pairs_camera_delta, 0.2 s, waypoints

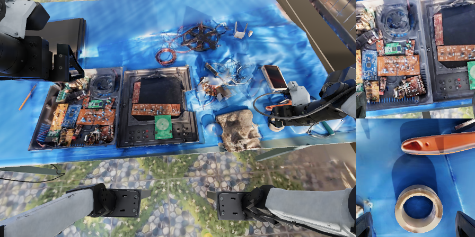R 376 1 538, 0 15 99, 100 -5 0, 78. L -265 -102 322, 2 -3 100, 100 3 -2, 98. Camera 547, -1 -42 -91

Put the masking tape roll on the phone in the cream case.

R: position x=+0 y=+5 z=+2 rotation rx=-0.9 ry=+0.1 rz=+0.0 grip=-1 | L: position x=+0 y=+0 z=-3 rotation rx=+0.8 ry=-0.3 rz=+0.0 grip=+1
